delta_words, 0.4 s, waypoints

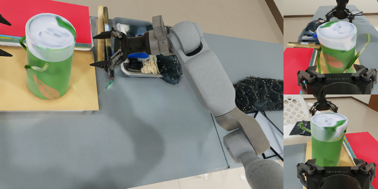R 87 605 467, -83 56 -1, -1 -1 100, 102. L -130 601 435, 80 55 22, 26 1 -97, 102. Camera 811, 35 81 47, 92 -40 0

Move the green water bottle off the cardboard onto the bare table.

R left 24 up 2 near 2 ccw 4 tipright 1 L right 5 down 1 away 3 tipnear 1 cw 4 tipleft 1
